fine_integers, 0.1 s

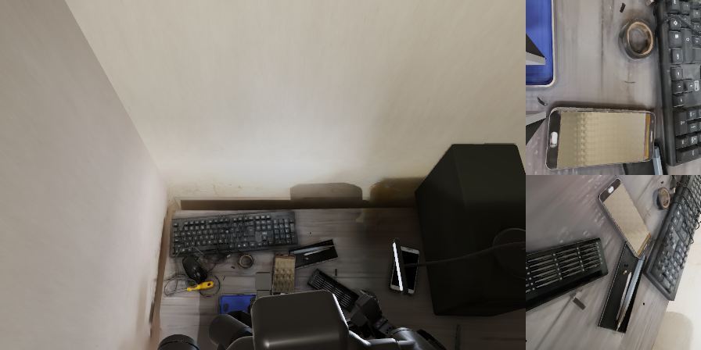R 182 -198 57, 61 43 -67, 57 -82 0, 107. L 211 49 45, 45 -3 -89, -7 -100 0, 43. Camera 8 44 1336, 44 -2 -90, -7 -100 -2
18158,-19763,5706,-25431,-8038,-11320,10660,21099,4888,4547,30370,-1133,7248,4298

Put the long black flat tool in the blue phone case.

18161,-19766,5678,-25433,-8024,-11321,10660,21289,4975,4522,30394,-1087,7280,4372
